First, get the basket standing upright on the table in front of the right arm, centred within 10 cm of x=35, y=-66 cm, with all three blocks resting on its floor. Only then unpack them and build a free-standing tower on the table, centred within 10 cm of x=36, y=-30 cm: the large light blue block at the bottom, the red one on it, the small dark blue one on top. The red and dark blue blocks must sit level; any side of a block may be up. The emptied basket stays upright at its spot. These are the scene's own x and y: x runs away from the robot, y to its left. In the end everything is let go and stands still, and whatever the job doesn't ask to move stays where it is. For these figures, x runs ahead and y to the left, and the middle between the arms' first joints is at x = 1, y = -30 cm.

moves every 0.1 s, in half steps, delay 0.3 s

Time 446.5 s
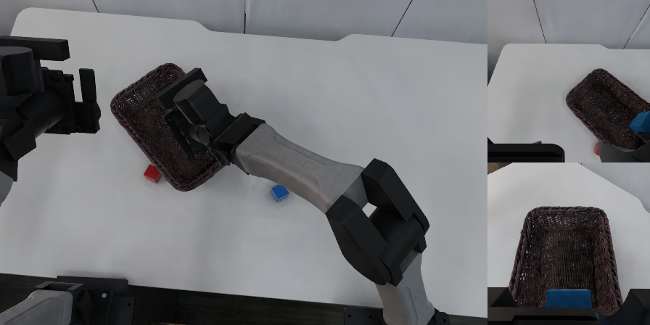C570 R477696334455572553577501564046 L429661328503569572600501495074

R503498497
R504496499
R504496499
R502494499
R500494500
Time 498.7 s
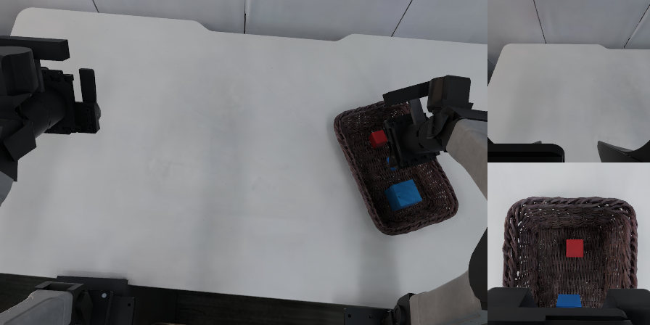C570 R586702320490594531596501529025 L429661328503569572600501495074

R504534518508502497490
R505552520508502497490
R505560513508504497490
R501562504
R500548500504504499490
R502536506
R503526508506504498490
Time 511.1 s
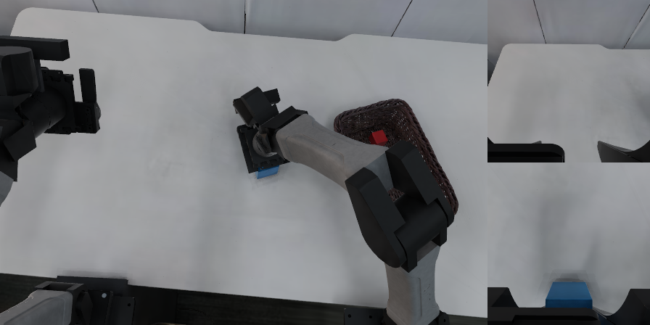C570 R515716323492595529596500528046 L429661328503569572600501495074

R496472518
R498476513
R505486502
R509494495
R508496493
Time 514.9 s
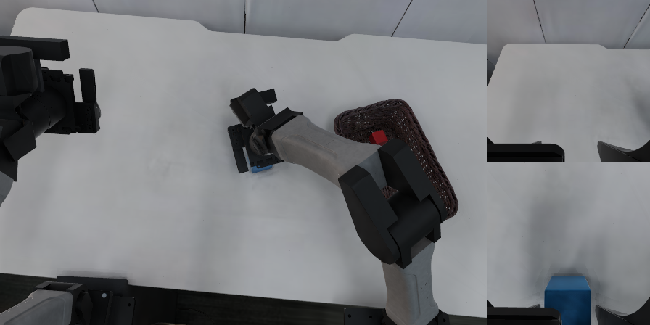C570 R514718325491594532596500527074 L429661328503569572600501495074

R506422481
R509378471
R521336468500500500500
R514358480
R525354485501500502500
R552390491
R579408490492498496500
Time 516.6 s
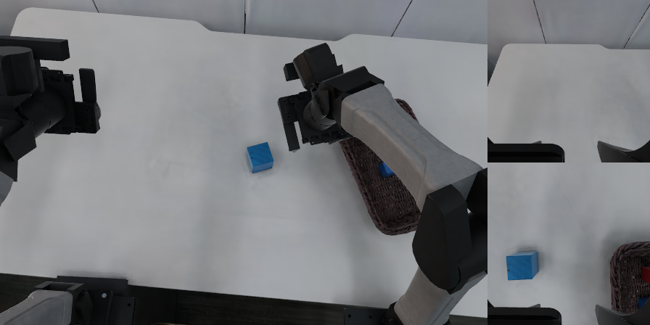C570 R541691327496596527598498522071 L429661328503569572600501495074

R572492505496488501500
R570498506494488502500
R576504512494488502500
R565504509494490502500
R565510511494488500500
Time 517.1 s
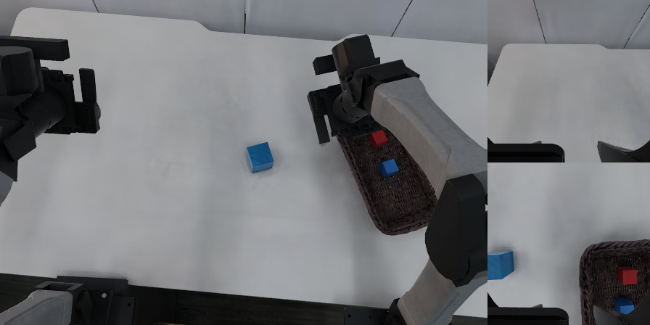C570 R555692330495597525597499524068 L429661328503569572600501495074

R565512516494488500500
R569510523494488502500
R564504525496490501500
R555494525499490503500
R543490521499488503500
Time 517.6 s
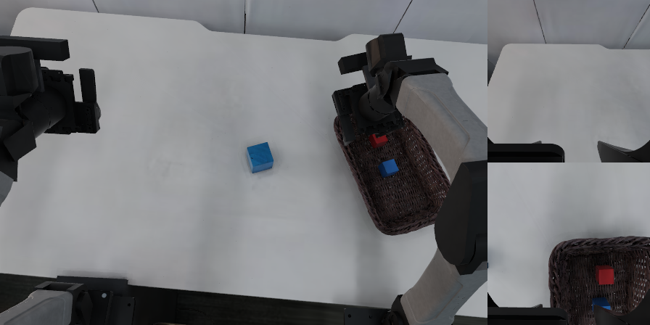C570 R569697332496598521597499524068 L429661328503569572600501495074

R536490517499488503500
R532492512499490503500
R528490507497492503500
R524488509497492503500
R520488510499492503500
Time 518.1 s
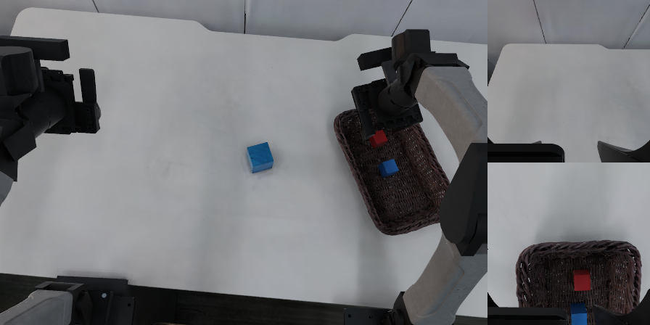C570 R578699336496598520597499525068 L429661328503569572600501495074

R520488508499492503500
R521488505497494503500
R519488506497494503500
R515488506499494503500
R509486501499494503500
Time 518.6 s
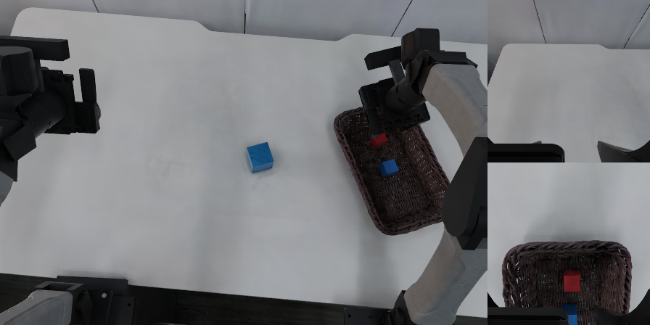C570 R582700337496598520596499526068 L429661328503569572600501495074

R504486501499494503500
R503486501499494503500
R503486501499494504500
R503486501499494504500
R503486501
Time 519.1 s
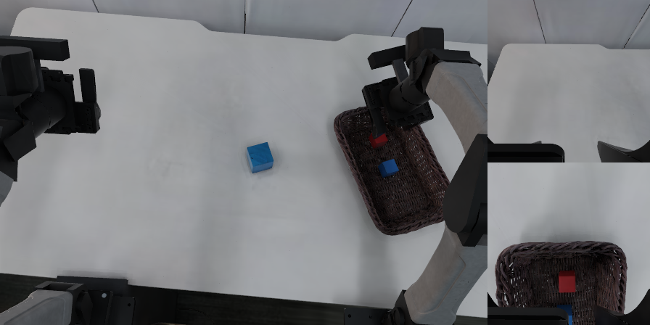C570 R584700337496598519596499526068 L429661328503569572600501495074

R503490501
R502496499
hold
hold
hold
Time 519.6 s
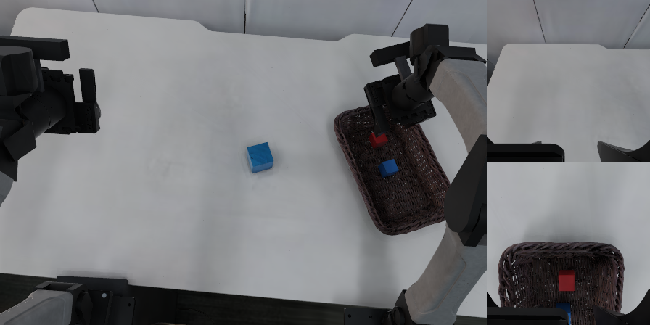C570 R584698338494598519596500529068 L429661328503569572600501495074

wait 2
R500508506
R499514511504502499500
R500528513
R499538515506502498500
R497554516506504498500
R498568511
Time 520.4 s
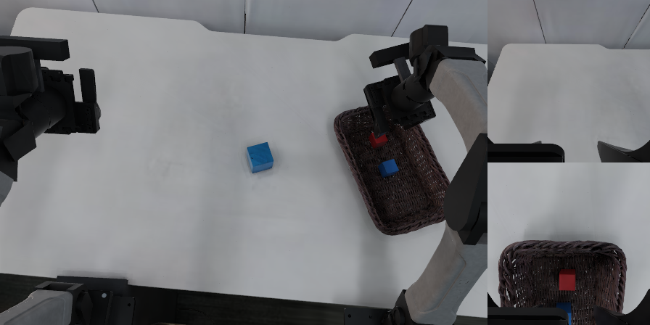C570 R584699337493598518596501529068 L429661328503569572600501495074

R495570504
R494566502
R494552502
R496544506504504499500
R495538504
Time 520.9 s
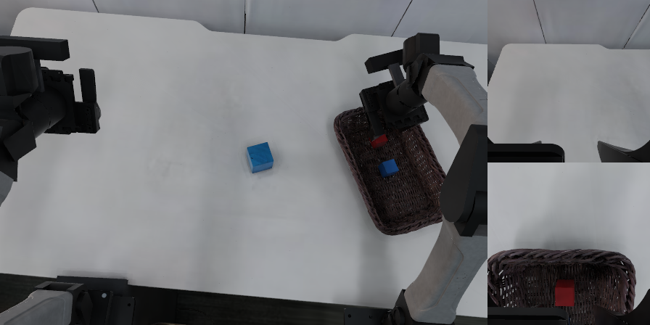C570 R584709339493598518596501529068 L429661328503569572600501495074

R494536502
R495532498
R494530496499504498500
R495526493
R495522493
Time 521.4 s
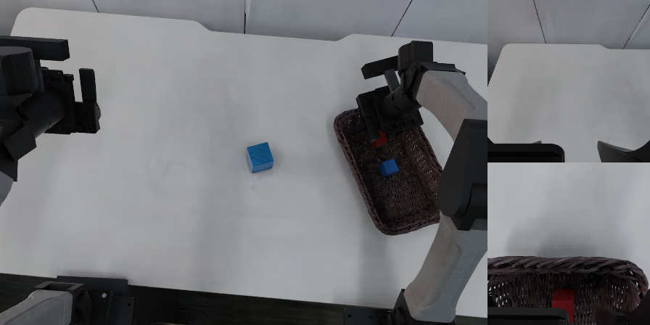C570 R584713340494598519596501529068 L429661328503569572600501495074

R495518493
R495516493
R495516493
R495516493
R496512495499504498460
R496506499500502500460
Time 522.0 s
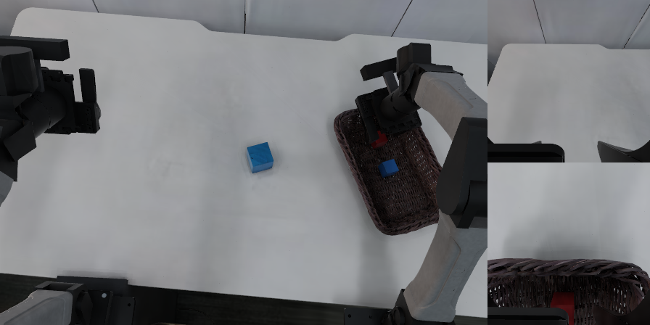C570 R584715340494598519596501529068 L429661328503569572600501495074

R497502503502500499460
R500502500500500500466
R501502497499500498474
R501502497499500498476
R501502497499500498476
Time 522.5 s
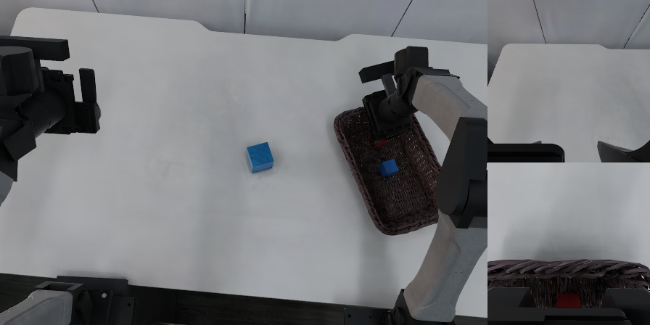C570 R583716339493598519596501528025 L429661328503569572600501495074

R501502497499500498476
R502486495
R502472493
R499430485
R495390480
R478352472
R461322478
R465350491508500499490
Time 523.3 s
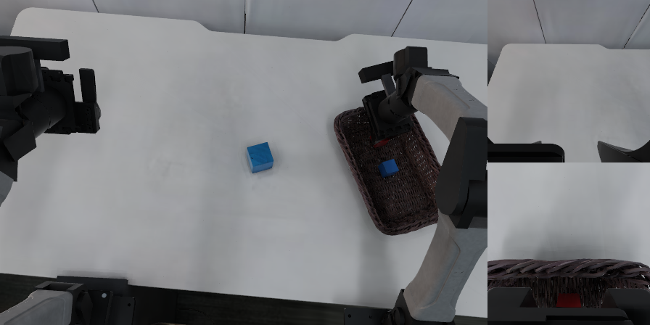C570 R583715337494598517596501528025 L429661328503569572600501495074

R452382489506502500490
R445416477
R434426468
R421432474
R416436483507504502490
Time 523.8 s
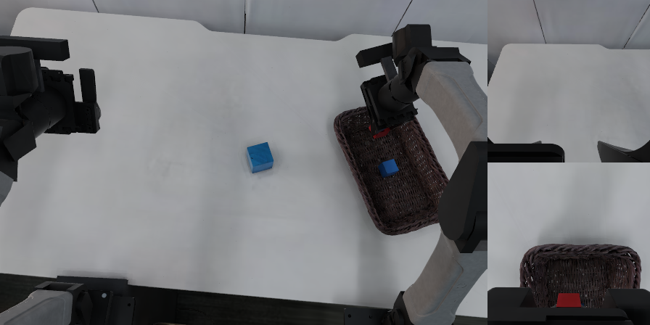C570 R575697335494598518596500529025 L429661328503569572600501495074

R416442489509506501490
R445448494509508501490
R447458495509508501490
R442468497509508501490
R429476497509506501490
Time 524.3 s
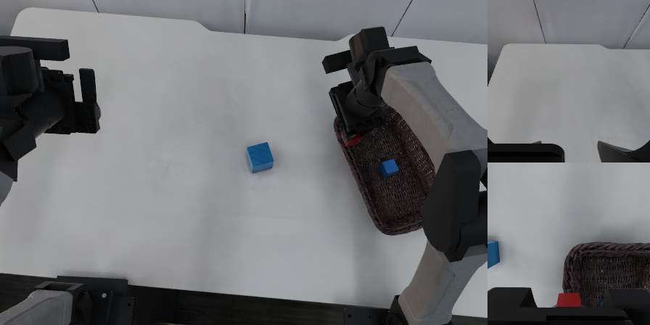C570 R557695330494599514595501531025 L429661328503569572600501495074

R442476499509504501490
R437484503510504503490
R436492505509506501490
R426500506507508502490
R441500508507506502490
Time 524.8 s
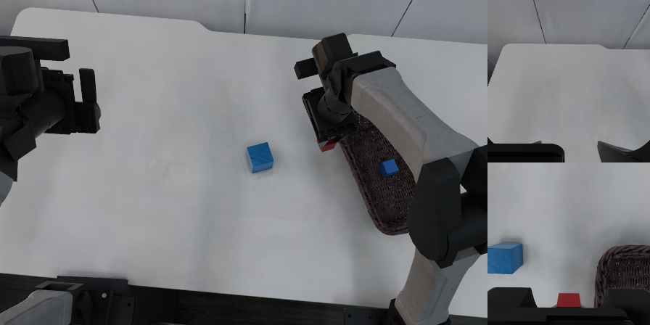C570 R544695327495599515595501530025 L429661328503569572600501495074

R435504508505506502490
R431500515508506504490
R426498517510506503490
R433494519510504503490
R441490518510504503490
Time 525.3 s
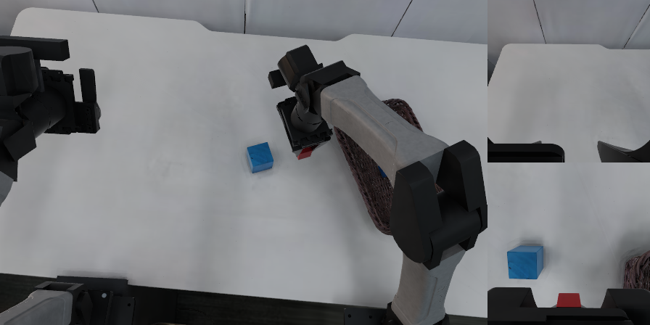C570 R533699325496599514596500529025 L429661328503569572600501495074

R452488521510506503490
R457486521510506503490
R463486521508506504490
R464486519508504504490
R469484519508502504490
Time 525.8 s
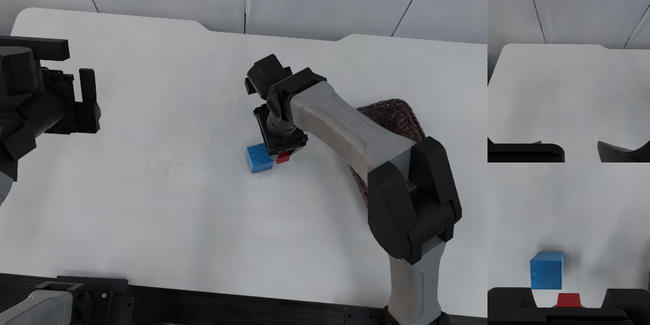C570 R523702324497599515596499528025 L429661328503569572600501495074

R472484518508502504490
R472482518508502504490
R470482519508502504490
R473482520506502504490
R479482520506502504490
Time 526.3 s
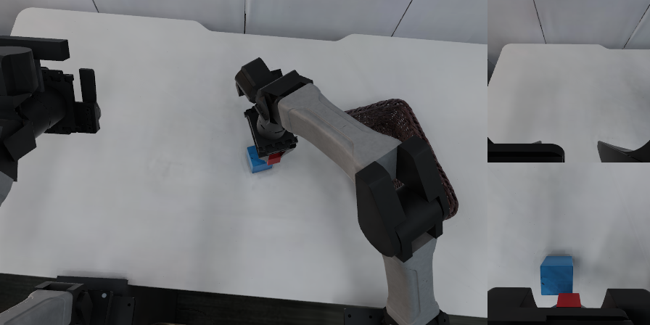C570 R518704323497599516596498527025 L429661328503569572600501495074

R487480517506502504490
R491480516506500504490
R491478516506500504490
R491478516506500504490
R491480516506500504490
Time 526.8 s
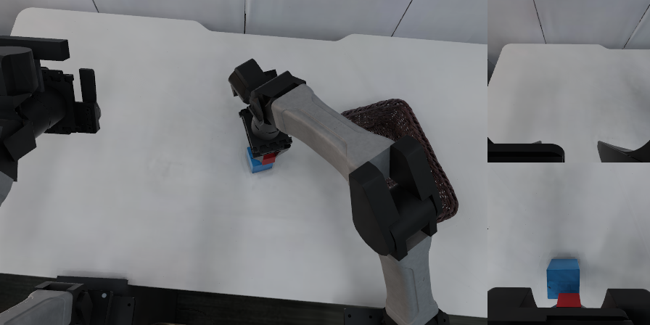C570 R516704324497599516596499527025 L429661328503569572600501495074

R493484511
R499492503
R502496499
R502496499
R502496499
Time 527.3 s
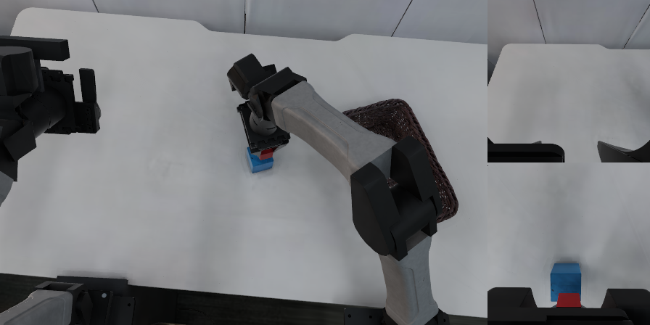C570 R515702326495598519596500527025 L429661328503569572600501495074

R501496497
hold
R501496497
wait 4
R495502504
R489506510
R486514515
R488530515500502500490
R496546501495502498490
R501552496494502496490
R499546496495502498490
R499540496
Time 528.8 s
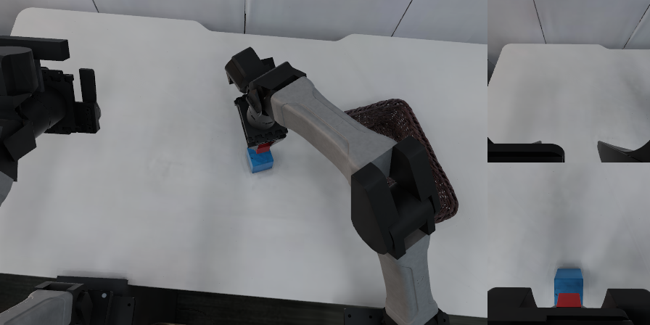C570 R513701328494598521596501527025 L429661328503569572600501495074

R499538496
R499540496
R501540496
R501542496
R502538493
R502528493
